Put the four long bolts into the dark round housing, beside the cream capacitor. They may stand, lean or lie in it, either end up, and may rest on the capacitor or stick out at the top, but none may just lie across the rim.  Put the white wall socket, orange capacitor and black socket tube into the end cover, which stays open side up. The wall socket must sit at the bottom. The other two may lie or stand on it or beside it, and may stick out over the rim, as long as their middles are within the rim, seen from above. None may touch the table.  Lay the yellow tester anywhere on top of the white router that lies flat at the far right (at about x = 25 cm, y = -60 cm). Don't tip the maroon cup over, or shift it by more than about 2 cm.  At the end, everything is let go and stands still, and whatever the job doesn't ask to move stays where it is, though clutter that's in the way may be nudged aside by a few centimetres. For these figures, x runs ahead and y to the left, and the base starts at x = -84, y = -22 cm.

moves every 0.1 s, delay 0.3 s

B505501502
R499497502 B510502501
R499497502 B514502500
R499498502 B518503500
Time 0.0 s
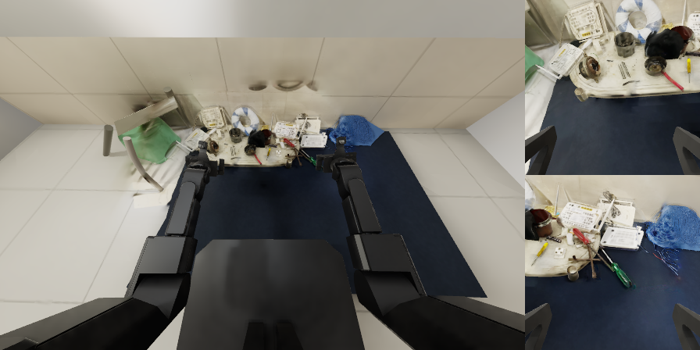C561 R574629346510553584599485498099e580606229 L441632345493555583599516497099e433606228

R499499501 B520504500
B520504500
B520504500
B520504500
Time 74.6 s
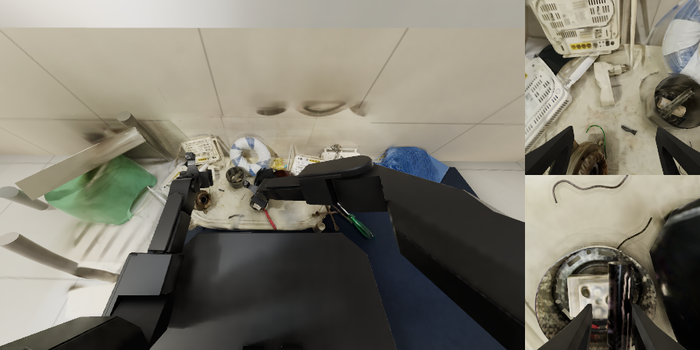C559 R500675320486599509550500586032e557570299 L437637336494571570600501508069e429602226

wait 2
R500493500
R501486499
R507474497499501501500
R513464499500502502500
R518467502500514504500
R520476500498525506500
R517485494497528508493
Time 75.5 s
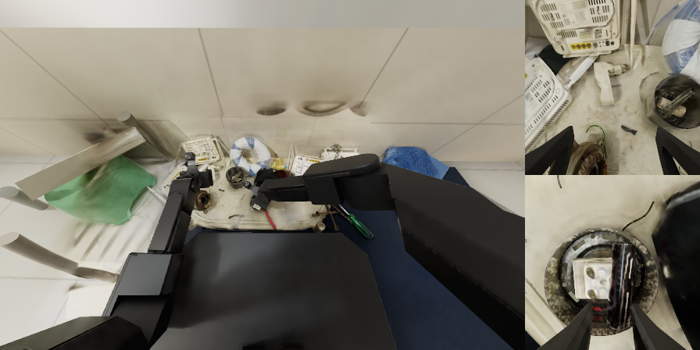C559 R503671317488599508552499585032e562569300 L437637336494571570600501508069e429602226

R515491490497528508493
R514493491497528507500
R513492497498528507500
R513492501499529508500
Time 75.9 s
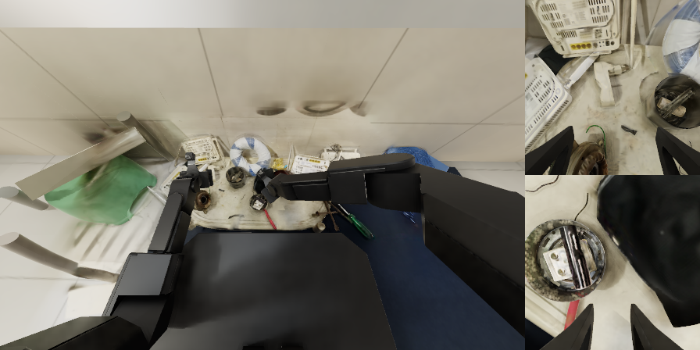C559 R514662320487598515582502557025e578568298 L437637336494571570600501508069e429602226

R514494501500529507500
R515496500500529507500
R513496501501529507500
R515496503501530507500
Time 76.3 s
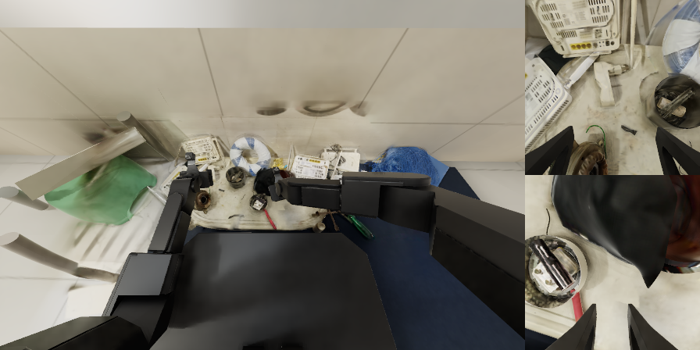C559 R521660321487597521597508523025e586574290 L437637336494571570600501508069e429602226

R514497503501530507500
R514498505503530506500
R510498505503530506500
R506498504502530507500
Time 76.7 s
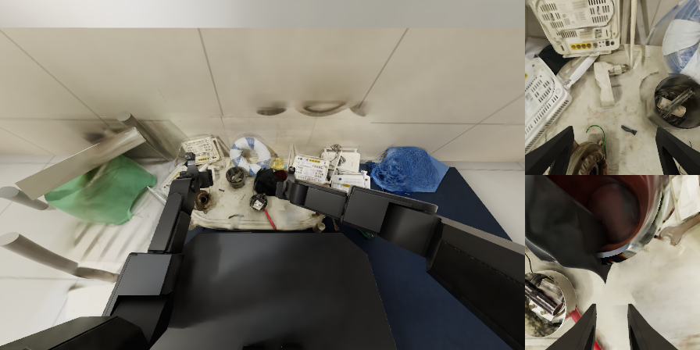C559 R529660323492595529597514480025e590583279 L437637336494571570600501508069e429602226

R508499507503530507500
R512502508503530506500
R515505506503531505500
R516508506502531503500
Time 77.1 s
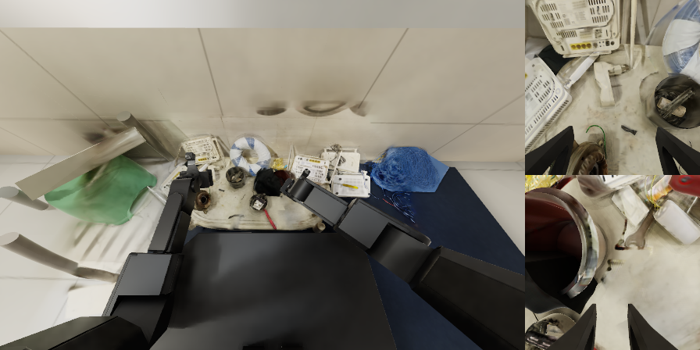C559 R536659326502593538579521443025e587593265 L437637336494571570600501508069e429602226

R516510507502531503500
R518510511503531502500
R520512511502531502500
R519517511501523502500
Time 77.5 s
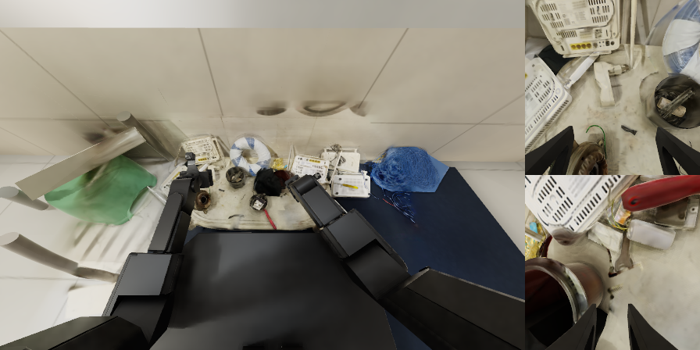C559 R544659330516590541548529417025e575601253 L437637336494571570600501508069e429602226

R518518514500516502500
R517518518500508500500
R512520518500504501500
R506519510
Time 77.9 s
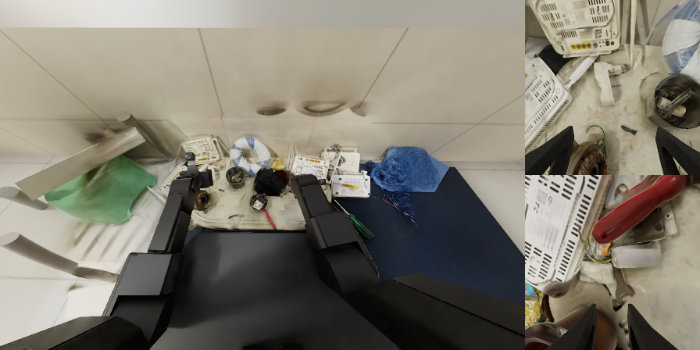C559 R552664334530588536514533407025e561603251 L437637336494571570600501508069e429602226

R507517504e511495515
R506508503e511497510
R508500506
R501497507
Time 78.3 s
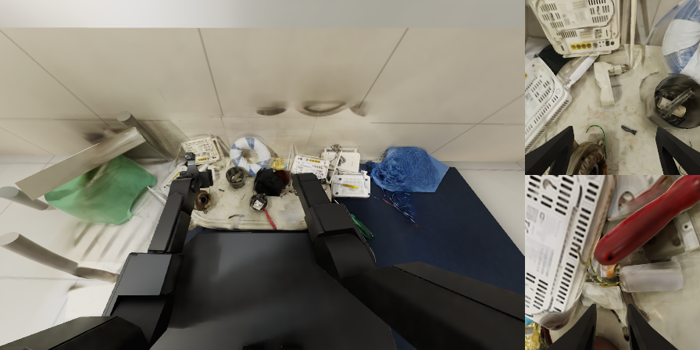C559 R555671338531588535509534406025e561601257 L437637336494571570600501508069e429602226

R500497507
R500497507
R500496507
R500497505
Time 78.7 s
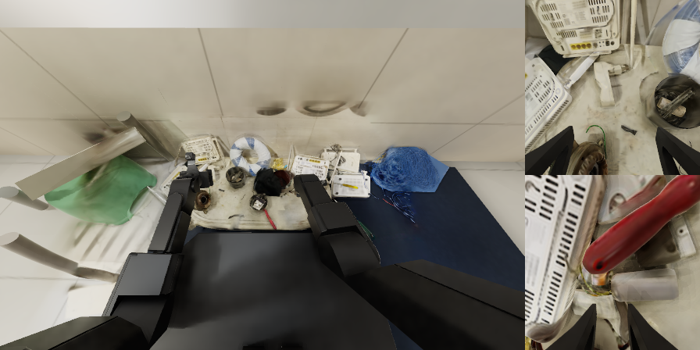C559 R557673338531589534509533406025e564601258 L437637336494571570600501508069e429602226

R500499502
hold
hold
hold
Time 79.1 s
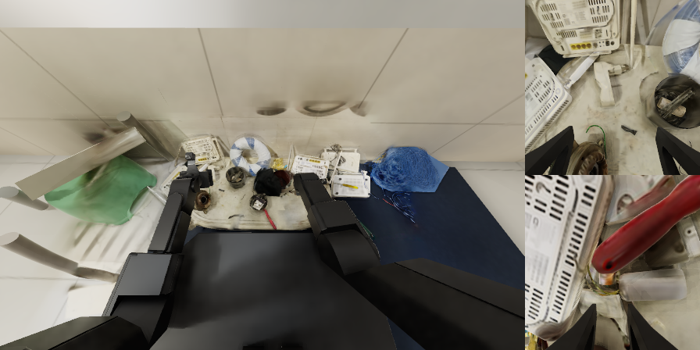C559 R557672339531588535509534406025e564601259 L437637336494571570600501508069e429602226

R502504504
R503507507
R505510506
R504512504
R503513501
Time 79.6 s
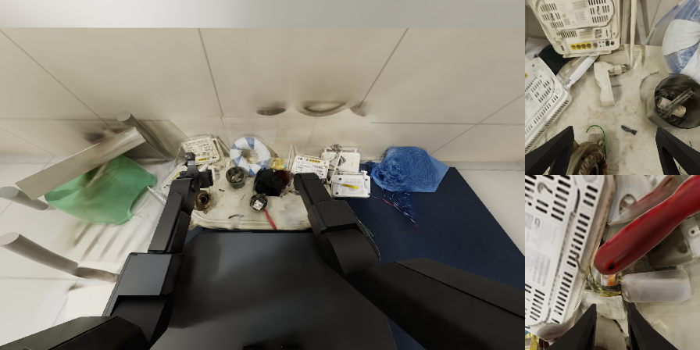C559 R557673341531588536509535407025e564600260 L437637336494571570600501508069e429602226

R503513500
R503512501
R504511500
R503511499e506495510
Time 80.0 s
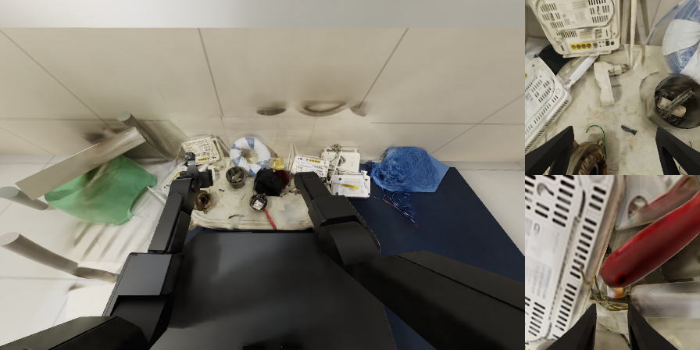C559 R559676343532588536509535407025e565598264 L437637336494571570600501508069e429602226

R503511499e506495510
R506510499498498498500
R505510499
R503510500
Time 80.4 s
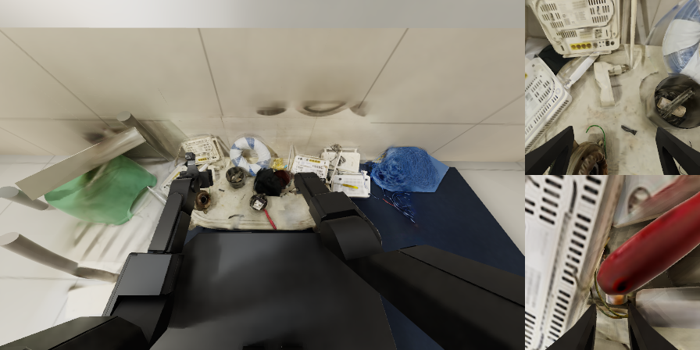C559 R559679344530588535508535407025e566597267 L437637336494571570600501508069e429602226

R504510499
R502507498
R501504496
R500504495
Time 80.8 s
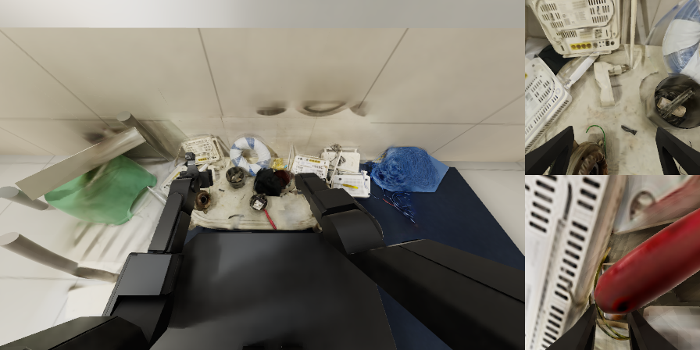C559 R560682345531588535508534406025e566595271 L437637336494571570600501508069e429602226

R500503496
R500503498
R500502498
R500503497
R499502498
R499502499
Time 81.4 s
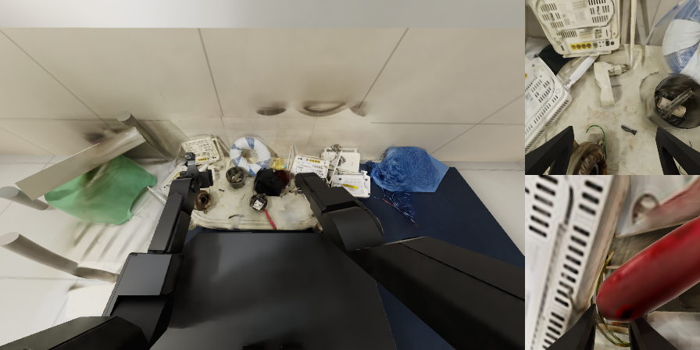C559 R561682346531588535509534406025e566594272 L437637336494571570600501508069e429602226

hold
R499502499
R499502498
R499502499
hold
R500502498
R500502499500500500475
R500501499500500500475
R500501499500500500482
R500501500500500500482
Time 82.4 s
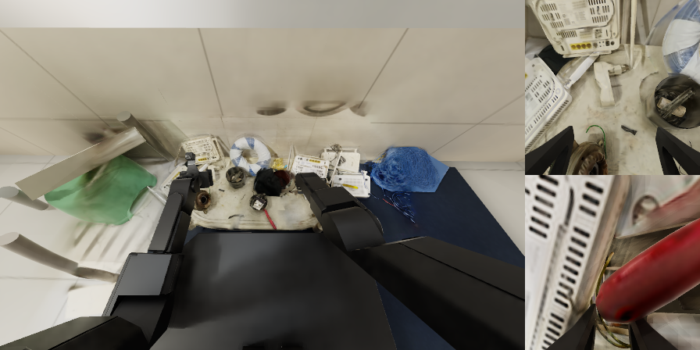C559 R561682346531588535509534406022e566594272 L437637336494571570600501508069e429602226

R500501499500500500482
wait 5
R500502499
R500502499
hold
R497500499500499503490
R495499499500498506490
R494498499500498508490
R494496501499497509490
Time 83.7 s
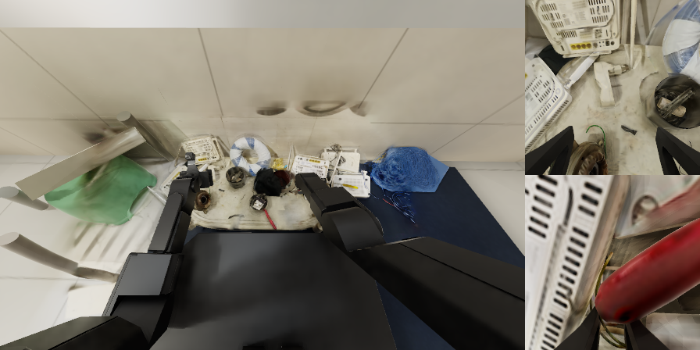C559 R561682346530589535509534406018e567594272 L437637336494571570600501508069e429602226

R492496502499497510490
R491496501500497510490
R491493501500498509490
R492491500501498507490
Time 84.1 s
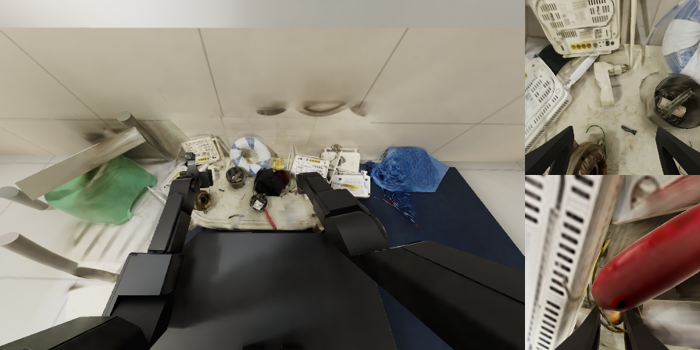C559 R558681345519592534510533406018e569595269 L437637336494571570600501508069e429602226

R494485502502499504490
R498479503
R500467506503500501490
R502458506504500501490
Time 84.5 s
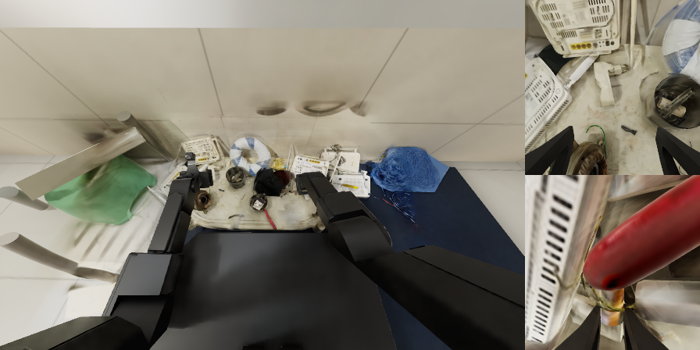C559 R555680342508594532509532406018e571597266 L437637336494571570600501508069e429602226

R497450503505494500490
R490446496504487500490
R483454496504476499490e532494500
R479464497503470498490e539485514
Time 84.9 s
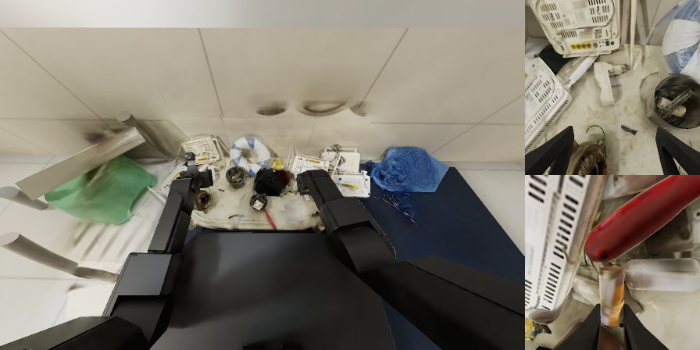C559 R554671338508595530512529405018e574599260 L437637336494571570600501508069e429602226

R482475495502468494490
R479477499502468495490
R476478501503468495490
R477481501504468495490
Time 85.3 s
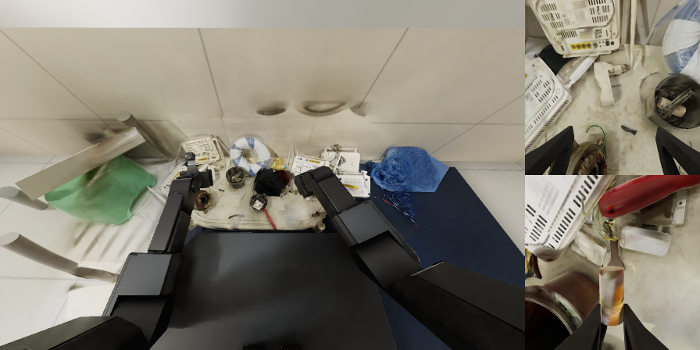C559 R548660329500596528543525413018e584597259 L437637336494571570600501508069e429602226

R478487497503468495490
R479489497504468494490
R478490499505468494490
R477492497504467495490
